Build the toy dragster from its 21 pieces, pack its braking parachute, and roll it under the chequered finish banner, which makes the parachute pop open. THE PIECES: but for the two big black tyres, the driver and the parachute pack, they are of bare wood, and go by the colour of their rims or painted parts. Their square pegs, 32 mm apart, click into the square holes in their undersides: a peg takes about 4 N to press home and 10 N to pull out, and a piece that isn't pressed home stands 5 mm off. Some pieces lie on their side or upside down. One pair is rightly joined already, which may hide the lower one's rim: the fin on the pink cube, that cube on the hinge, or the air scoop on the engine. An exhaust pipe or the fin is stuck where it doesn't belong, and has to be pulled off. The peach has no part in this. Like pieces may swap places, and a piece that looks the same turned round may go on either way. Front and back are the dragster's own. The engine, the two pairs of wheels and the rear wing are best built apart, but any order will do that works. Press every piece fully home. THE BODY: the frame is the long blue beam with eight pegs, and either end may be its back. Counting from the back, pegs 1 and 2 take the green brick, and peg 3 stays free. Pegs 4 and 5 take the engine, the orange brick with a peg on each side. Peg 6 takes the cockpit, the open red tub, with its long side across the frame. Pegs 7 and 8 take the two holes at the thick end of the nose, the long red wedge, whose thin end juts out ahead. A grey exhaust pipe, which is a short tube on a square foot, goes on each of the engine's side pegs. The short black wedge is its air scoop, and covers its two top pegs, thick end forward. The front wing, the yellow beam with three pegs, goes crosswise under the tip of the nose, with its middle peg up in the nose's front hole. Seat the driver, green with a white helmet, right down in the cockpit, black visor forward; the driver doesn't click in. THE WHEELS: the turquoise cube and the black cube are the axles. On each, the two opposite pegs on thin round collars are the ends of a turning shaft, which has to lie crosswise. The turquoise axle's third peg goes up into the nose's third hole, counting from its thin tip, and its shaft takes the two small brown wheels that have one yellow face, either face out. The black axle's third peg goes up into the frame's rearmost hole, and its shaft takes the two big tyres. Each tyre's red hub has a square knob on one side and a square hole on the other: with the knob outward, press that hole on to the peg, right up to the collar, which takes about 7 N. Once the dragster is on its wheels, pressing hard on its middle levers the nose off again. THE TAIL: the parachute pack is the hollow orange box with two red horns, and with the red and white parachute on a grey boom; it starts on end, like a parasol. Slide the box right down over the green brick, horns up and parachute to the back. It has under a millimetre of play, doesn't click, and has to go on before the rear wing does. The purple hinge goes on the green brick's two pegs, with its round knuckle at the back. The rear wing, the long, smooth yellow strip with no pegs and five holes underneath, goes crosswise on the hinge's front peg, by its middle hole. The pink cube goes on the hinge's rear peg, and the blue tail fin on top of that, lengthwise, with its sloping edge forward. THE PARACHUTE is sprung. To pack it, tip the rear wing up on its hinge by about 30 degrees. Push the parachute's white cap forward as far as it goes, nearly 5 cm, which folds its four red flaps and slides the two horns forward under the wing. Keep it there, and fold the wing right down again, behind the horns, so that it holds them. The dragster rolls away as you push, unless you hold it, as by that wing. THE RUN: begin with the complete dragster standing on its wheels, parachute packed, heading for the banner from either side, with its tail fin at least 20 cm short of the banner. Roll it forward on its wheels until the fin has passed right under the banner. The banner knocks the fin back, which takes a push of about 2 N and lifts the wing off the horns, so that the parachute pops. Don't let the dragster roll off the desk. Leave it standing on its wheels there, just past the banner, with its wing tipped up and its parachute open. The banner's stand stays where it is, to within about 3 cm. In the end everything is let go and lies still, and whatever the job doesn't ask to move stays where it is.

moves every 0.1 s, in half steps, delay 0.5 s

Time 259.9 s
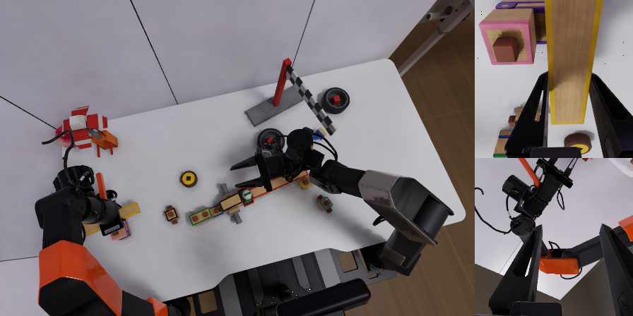C574 R494665280404522481529558423046 L415690258502600501458500591031

L504510493
L502508493
L501506496
L499508498
L499510498
L499510498
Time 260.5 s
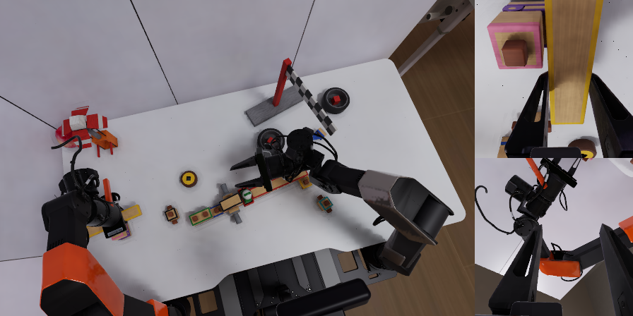C574 R494665280404522481529558423046 L416692257499600501458499591031

L500510500
L500510500
L500506500
hold
hold
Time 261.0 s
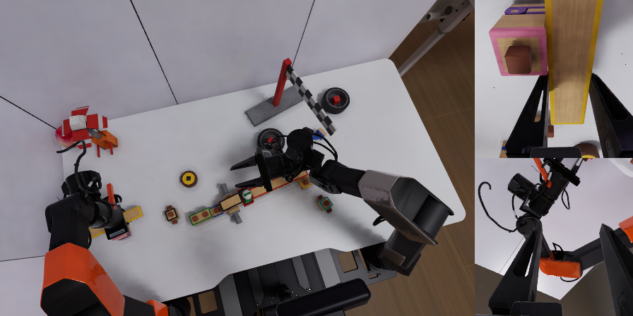C574 R494665280404522481529558423046 L416694256499600501458499591031

hold
L502508499
L504512499498500499490
L503516497
L503518497497500497490
L503516497
L503510497
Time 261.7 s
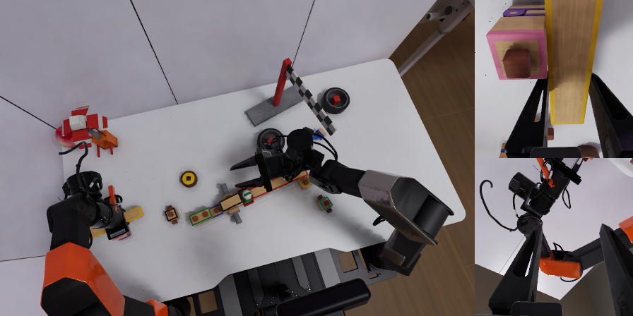C574 R494665280404522481529558423046 L416695256498600501458498591031

L503510497
L503510497
L503510497
L503510497
L503510497
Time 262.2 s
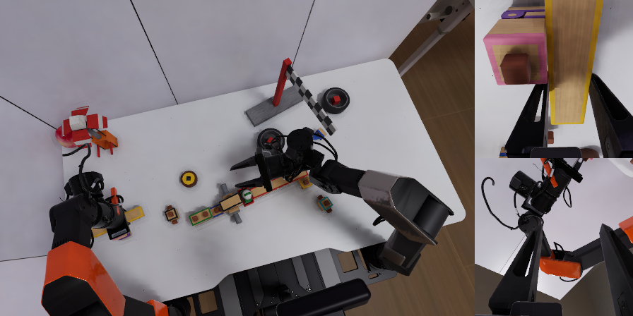C574 R494665280404522481529558423046 L416696256498600501458498591031

L503510497
L503510497
L503510497
L503510497
L503510497
L503510497
L500502500500500500490
L497494503503500503490
L498480499
L497468497
L510458499500506500490
L522452504502512501490
L528470505503518503490
L526486503503518503490
L521496500502514501490
L516498500502512501490
L513496501502508501490
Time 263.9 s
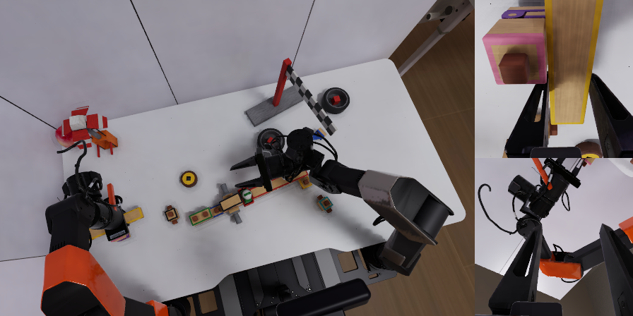C574 R494665280404522481529558423046 L418692255499600500459500591031

L511498501502506501490
L511502501502508501490
L512504499502508501490
L508502500
L504498499
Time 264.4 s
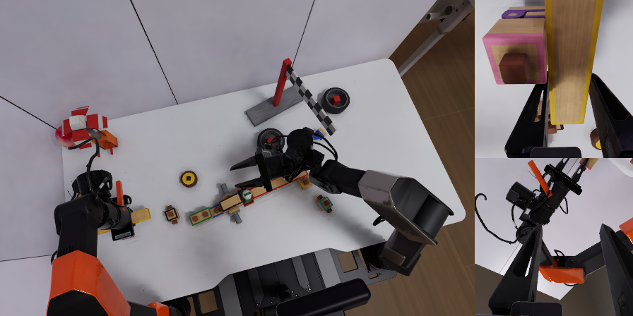C574 R494665280404522481529558423046 L423690255498600501470499596031

L500494500
L499494502
L499494502
L499494502
L498496501
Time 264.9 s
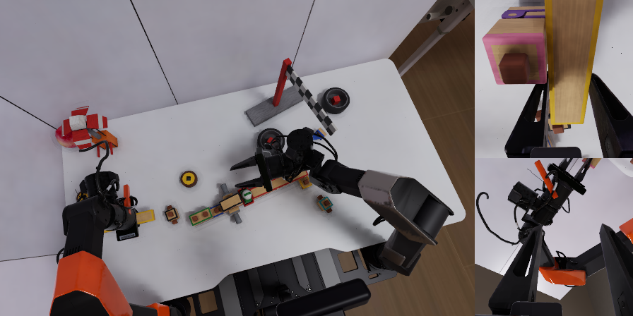C574 R494665280404522481529558423046 L426692255498600501475498597031

L500496500
hold
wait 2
R516502500506502500500 L498514501495502497490
R533502499513504503500 L498528499492502494490
R556504501521508502500 L498532499495502495490
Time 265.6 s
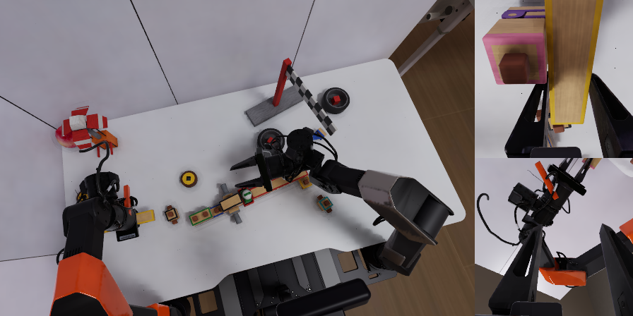C574 R494665280404522481529558423046 L426691255498600502475497597031

R573502500528508503500 L497526497
R560498500521506500500 L498516494
R560496500523506500500 L499508496498498499523
R568498500529508500500 L499504498499498498523
R560500500523508500500 L499504498499498498519
R563498501525506499500 L499504498
R569500502533506499500 L498504499
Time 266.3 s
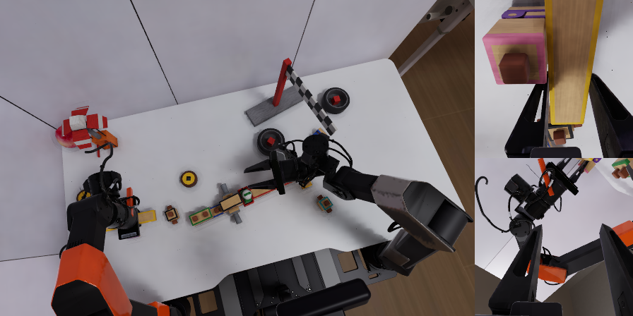C574 R504668280404524487526568432046 L425696255499600500477500597031

R554500501523508500500
R556498501522506498506 L499488498
R566504500532504495506 L501476498
R576506504534506495506 L500460500
R574504506536508494500 L499452502
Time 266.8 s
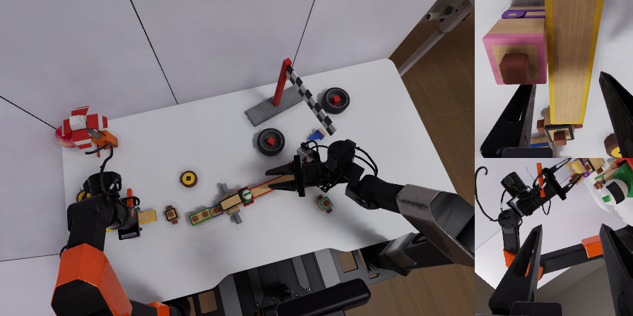C574 R518669280404527496525582448046 L425696255500600500477500597052

R571504509535508492505 L499454502
R567504508535508490500 L499462502
R561504512535508490505 L501478502
R558504513535506490500 L499490502
R554506516534506488500
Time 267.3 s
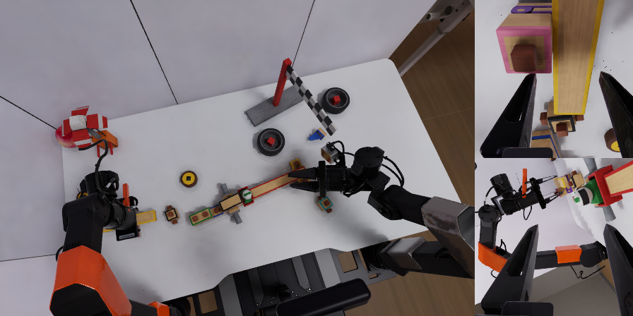C574 R533671280405530507527592470053 L425692254501600498477502597052

R552508517534506486500
R547508520533506485505
R546510523533508485505
R540512526533506483507
R538518525530506481505
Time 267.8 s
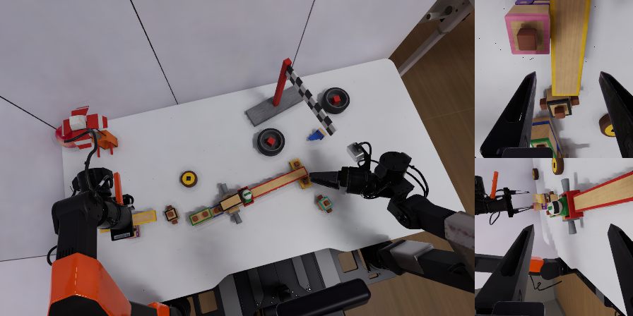C574 R548673283408534521535594499059 L425686255500600499477501597052

R533516528530504481505
R529514529530504479500
R524514535530504479500
R522518533527502478500
R516522535527500476500
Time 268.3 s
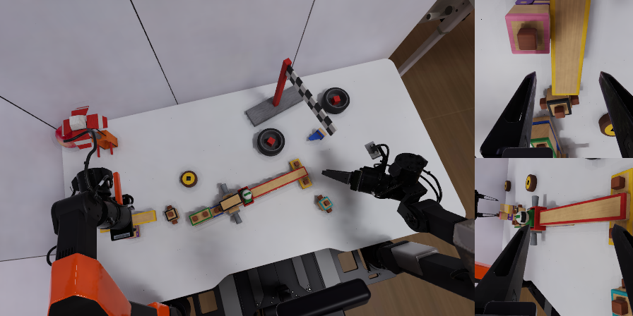C574 R558676288414538535548584526066 L425686255500600499477501597052

R512524534525500477500
R507524540525500477500
R503526541524500475500
R499530542524498473500
R495530543522496473500
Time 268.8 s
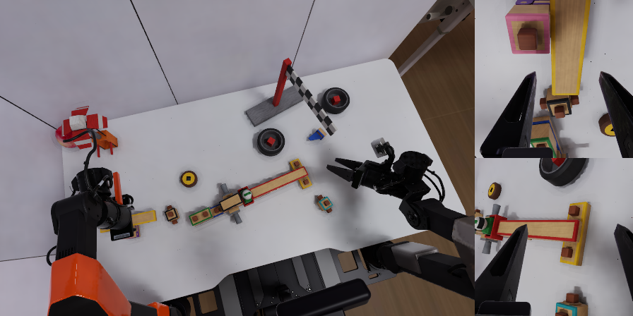C574 R564679295422542547562563546070 L425686255500600499477501597052

R490532546521496471500
R488532547517498472500
R487526528510498483500
R488522524507496488500
R490520524509496487500
